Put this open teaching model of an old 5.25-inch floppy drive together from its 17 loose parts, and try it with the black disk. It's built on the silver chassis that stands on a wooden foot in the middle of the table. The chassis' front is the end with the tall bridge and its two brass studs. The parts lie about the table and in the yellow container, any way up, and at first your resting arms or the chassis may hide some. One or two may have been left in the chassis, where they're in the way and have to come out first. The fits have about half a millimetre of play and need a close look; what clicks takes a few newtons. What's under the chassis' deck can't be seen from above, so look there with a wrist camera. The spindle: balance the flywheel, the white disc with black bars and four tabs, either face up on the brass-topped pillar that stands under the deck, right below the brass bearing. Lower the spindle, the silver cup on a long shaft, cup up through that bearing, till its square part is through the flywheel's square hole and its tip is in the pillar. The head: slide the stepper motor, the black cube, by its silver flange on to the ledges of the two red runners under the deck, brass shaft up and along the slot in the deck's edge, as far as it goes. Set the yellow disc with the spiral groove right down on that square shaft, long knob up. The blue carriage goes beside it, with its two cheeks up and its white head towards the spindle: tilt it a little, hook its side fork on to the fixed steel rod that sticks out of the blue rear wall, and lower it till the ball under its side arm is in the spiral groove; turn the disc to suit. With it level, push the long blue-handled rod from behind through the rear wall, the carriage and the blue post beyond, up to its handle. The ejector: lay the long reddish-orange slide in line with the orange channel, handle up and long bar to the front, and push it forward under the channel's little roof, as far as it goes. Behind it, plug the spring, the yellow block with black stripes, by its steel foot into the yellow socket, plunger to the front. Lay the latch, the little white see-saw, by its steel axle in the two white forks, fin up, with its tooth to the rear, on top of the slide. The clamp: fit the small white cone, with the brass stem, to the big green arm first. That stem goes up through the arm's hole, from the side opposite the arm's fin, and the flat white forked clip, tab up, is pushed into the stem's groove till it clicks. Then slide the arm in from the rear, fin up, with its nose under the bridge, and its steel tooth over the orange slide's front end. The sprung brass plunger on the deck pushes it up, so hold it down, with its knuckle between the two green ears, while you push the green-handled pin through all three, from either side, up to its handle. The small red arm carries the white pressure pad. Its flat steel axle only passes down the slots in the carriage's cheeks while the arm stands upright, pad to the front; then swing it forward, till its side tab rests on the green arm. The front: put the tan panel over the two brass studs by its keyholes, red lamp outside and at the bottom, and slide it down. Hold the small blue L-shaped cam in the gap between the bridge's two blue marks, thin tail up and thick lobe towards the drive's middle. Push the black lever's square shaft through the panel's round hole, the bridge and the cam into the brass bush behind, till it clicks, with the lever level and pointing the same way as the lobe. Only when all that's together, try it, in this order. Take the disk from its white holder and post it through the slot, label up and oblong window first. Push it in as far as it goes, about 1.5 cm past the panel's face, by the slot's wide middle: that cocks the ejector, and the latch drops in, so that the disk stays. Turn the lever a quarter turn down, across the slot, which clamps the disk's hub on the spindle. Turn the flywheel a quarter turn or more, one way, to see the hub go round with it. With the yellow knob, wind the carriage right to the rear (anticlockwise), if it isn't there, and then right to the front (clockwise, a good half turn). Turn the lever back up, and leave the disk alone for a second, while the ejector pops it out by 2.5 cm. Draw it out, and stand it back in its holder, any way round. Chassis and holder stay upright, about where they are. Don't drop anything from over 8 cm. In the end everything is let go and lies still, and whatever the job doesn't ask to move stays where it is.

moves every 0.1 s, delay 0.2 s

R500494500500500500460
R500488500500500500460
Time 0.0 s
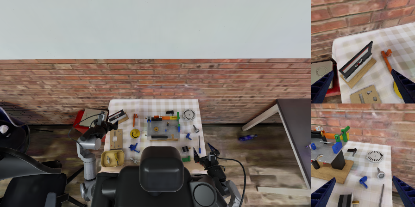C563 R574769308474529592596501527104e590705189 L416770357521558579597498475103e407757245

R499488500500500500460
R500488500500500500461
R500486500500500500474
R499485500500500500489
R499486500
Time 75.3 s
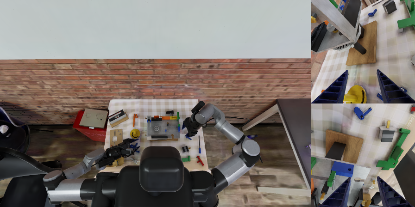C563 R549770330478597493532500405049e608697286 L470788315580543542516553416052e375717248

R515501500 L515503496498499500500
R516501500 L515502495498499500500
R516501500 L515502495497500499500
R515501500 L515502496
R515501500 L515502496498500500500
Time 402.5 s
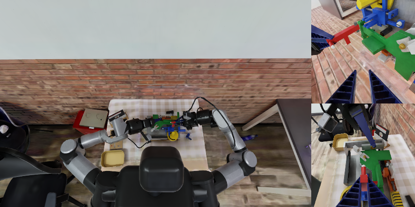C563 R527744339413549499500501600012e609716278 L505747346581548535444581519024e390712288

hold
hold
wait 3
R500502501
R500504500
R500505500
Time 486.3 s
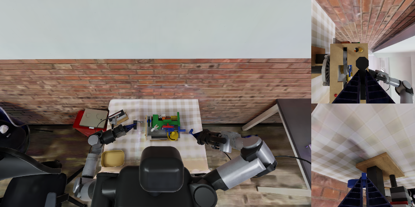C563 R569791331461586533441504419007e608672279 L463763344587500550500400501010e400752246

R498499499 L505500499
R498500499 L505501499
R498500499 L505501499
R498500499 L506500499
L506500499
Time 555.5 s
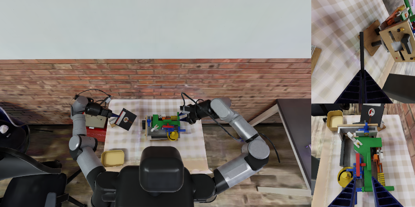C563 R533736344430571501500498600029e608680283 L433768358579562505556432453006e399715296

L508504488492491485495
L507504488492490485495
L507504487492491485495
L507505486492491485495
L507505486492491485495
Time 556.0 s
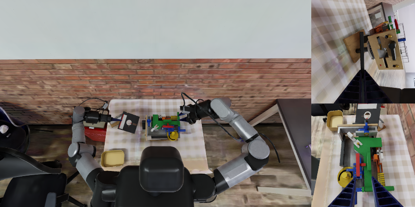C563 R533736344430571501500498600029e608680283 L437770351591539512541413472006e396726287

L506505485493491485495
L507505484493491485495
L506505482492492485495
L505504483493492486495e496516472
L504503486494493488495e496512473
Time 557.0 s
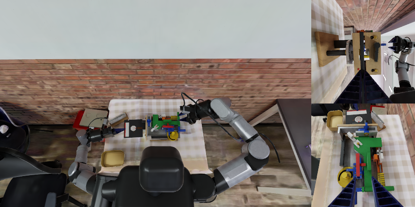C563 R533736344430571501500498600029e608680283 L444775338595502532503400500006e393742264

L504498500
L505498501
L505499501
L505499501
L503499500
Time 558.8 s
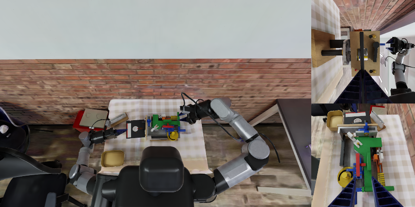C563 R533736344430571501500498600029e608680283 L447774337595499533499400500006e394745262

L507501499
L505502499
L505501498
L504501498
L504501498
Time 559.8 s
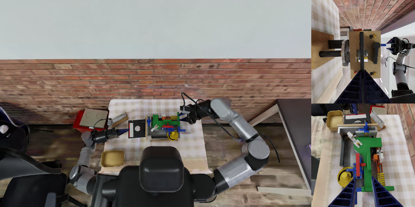C563 R533736344430571501500498600029e608680283 L451774337595499533499400500006e395745261

L502500501500502500496
L502500501500503500496
L502500501
L503501501500503500496
L503501501500503500496
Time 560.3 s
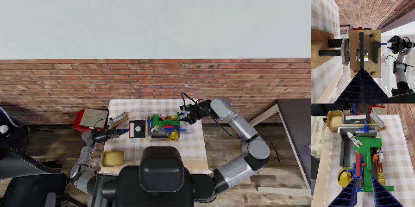C563 R533736344430571501500498600029e608680283 L452774337595500530500400500006e395745263

L504500501
L504500501500502499495
L504500501
L504500501
L503500500
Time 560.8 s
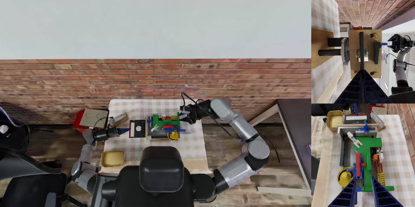C563 R533736344430571501500498600029e608680283 L453774338596500527500400500006e396745266

L502499500
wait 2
L505500500500501500506
L509500501
L510500501
L509500500
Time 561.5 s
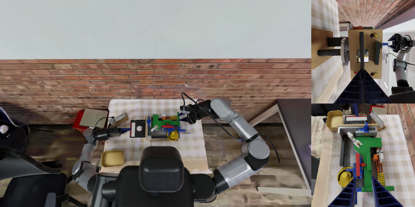C563 R533736344430571501500498600029e608680283 L455774339597500526500400500006e397745266

L514500499
L519501499
L521501499
L520501499
L520501498
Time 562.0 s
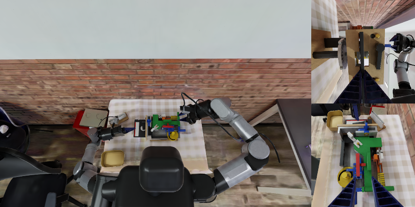C563 R533736344430571501500498600029e608680283 L463774339597500526500400499006e398747265

L521500498
L519500498
L516500499
L513500499
L507500499
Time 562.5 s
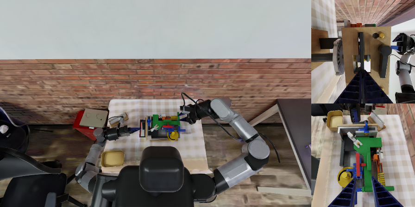C563 R533736344430571501500498600029e608680283 L473774339597500526500400499006e400749264

L506500499
L507501499
L507500499
L506500499
L506500499
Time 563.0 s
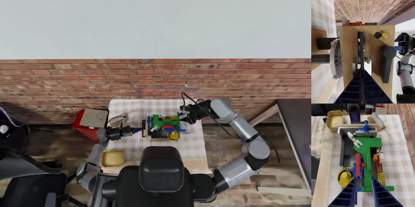C563 R533736344430571501500498600029e608680283 L476774339597500526500400499006e402750264

L506500499
L505500499e505505498
L503500499e505504498
hold
hold
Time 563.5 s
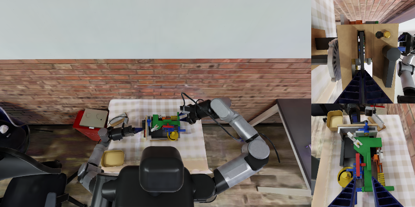C563 R533736344430571501500498600029e608680283 L479774339597500526500400500006e403751263

hold
L500500500500500500514
L500500500500500500508
hold
hold
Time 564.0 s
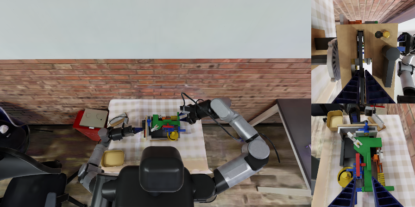C563 R533736344430571501500498600029e608680283 L479774339597499526500400499016e403751263

hold
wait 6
L496501499
L493501498
L492500499
L493500499
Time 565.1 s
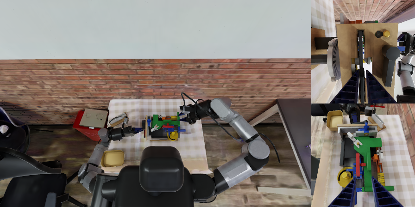C563 R533736344430571501500498600029e608680283 L478774339597499526499400500014e403751263

L493500499
L493500499
L493500499
L495500499
L497500500
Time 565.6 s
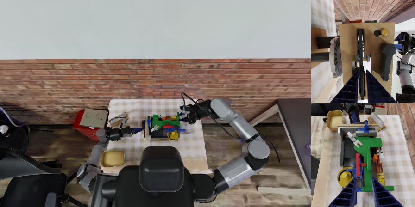C563 R533736344430571501500498600029e608680283 L475774338597499526499400500014e402751262

hold
hold
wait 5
L500501500500504500486
L501501501500507500486
L503499504500508500500
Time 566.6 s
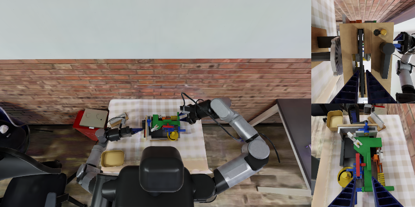C563 R533736344430571501500498600029e608680283 L474775337597500524500400500003e402750265

L504500502500509500500
L503501502500509500500
L503501503500508501500
L503501503500508501500
L503500502500509500500
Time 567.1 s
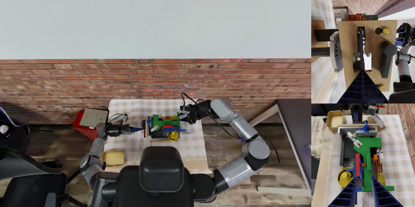C563 R533736344430571501500498600029e608680283 L475775338600500509500400500000e406747277

L507500502499505500500
L511500502
L512501499
L513501498
L510501498
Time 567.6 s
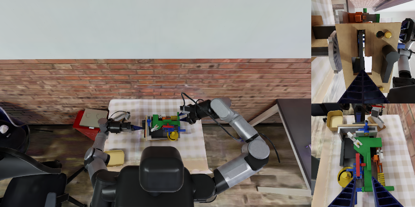C563 R533736344430571501500498600029e608680283 L477774340600500502500400500000e411745284

L509501497
L509501498
L510501497
L509500498
L508500497
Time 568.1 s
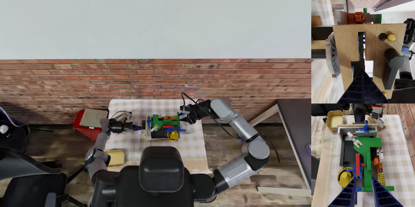C563 R533736344430571501500498600029e608680283 L480774340600500502500400500000e411746284

L507501498
L507501498
L507501498
L507500498
L506500498
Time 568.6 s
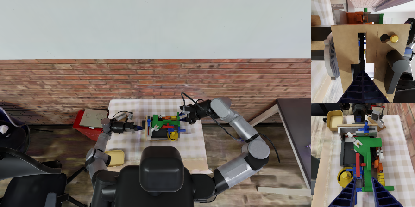C563 R533736344430571501500498600029e608680283 L482775340600500502500400500000e412746283

L505500498
L504500498
L504500498
L504500498
L503500498
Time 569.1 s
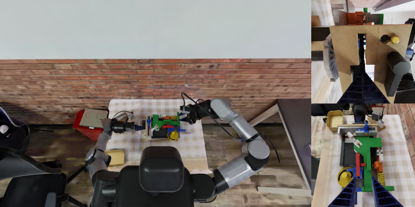C563 R533736344430571501500498600029e608680283 L483775340600500502500400500000e412746283

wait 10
L502500499
L503500499
L503500499
L503500498
L503500498
L503500498
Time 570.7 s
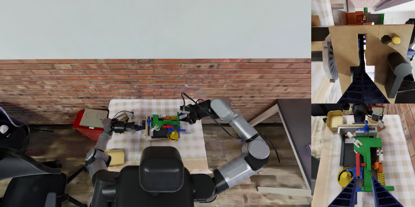C563 R533736344430571501500498600029e608680283 L484775340600500502500400500000e412746283

L503500498
L503500498
L502500498
L502500498
L503500498
L503500498
L503500498
L503500498
L502500498
L496500498
L490500498
L491500501
L490499503
L488498502
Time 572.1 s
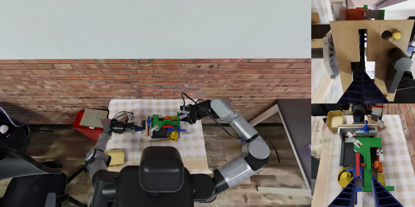C563 R533736344430571501500498600029e608680283 L482775338600500500500400501000e412746284

L487499503
L492499503
L494499503
L493498503
L491498503
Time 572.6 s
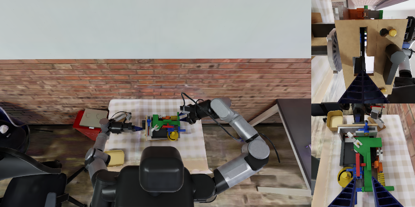C563 R533736344430571501500498600029e608680283 L478775338600500500500400501000e411745284

L491498503
L491499503
L493499503
L496499503
L497498503
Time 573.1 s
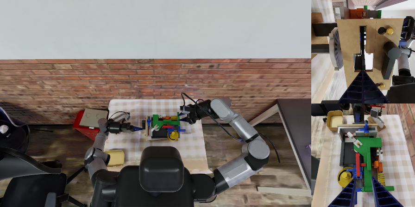C563 R533736344430571501500498600029e608680283 L475775338600500500500400501000e411744285

L498498503
L498498503
L497498502
L498499502
hold
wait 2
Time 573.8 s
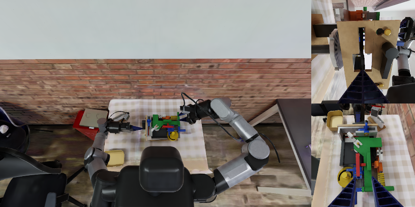C563 R533736344430571501500498600029e608680283 L475775339600500501500400500000e410744285

hold
L498499500496500501540
L496498500492500501540
L494498500488500501531
L493498500484500501511
L492496501482499501500
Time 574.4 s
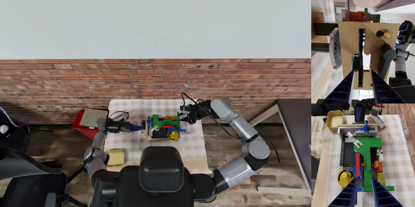C563 R533736344430571501500498600029e608680283 L473774339600501501501401512040e409743285

L492496500482499501500
L493498499482499501500
L494498499482500501500
L494498500482500501500
L495497501482499501500
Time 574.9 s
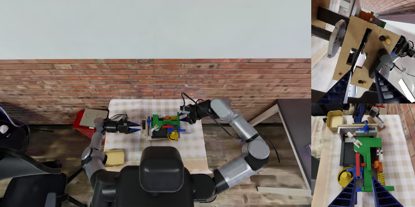C563 R533736344430571501500498600029e608680283 L470771339600502502501411545042e407742284

L495497501482499501500
L496497499482500500500
L496498499482500500500
L496498500482500501500
L497497501482499501500
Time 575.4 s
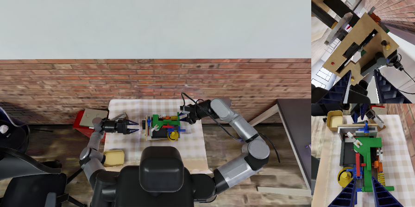C563 R533736344430571501500498600029e608680283 L468769340600502502500431573042e405741284

L498497501482499501500
L498499499482500501500
L498498500482500501500
L499498500482500500500
L500498501482499500500
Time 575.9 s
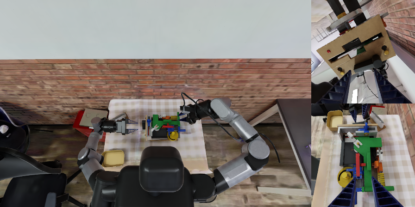C563 R533736344430571501500498600029e608680283 L467768341600504502500461592042e403739283

L500498501482499501500
L499498500482500501500
L500499499482500500500
L501498500482499500500
L501498501482499500500
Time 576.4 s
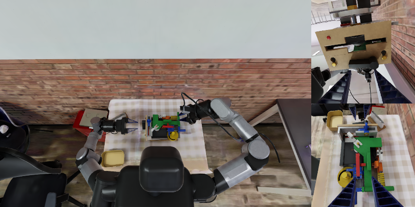C563 R533736344430571501500498600029e608680283 L467766341600504502498494600042e401738283

L500500500482500500500
L501500500482500501500
L501498502482500501500
L502498501482500500500
L502499501482499500500
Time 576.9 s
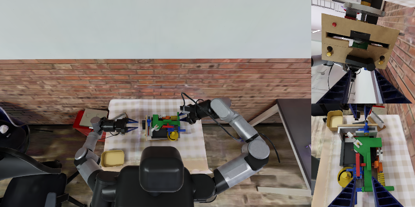C563 R533736344430571501500498600029e608680283 L467765342600504502497529596042e399737282

L502499501482499500500
L502500500482500500500
L502500501482500500500
L502499502482500500500
L502499502482500500500
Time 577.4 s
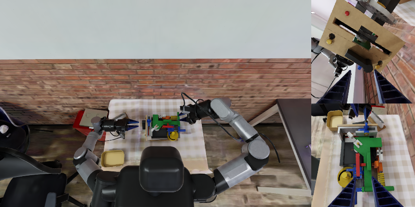C563 R533736344430571501500498600029e608680283 L468764343600503502497560580042e398736282

L502499502482499500500
L502499502482499500500
L502500501482500500500
L503500501482500500500
L503500502482500500500
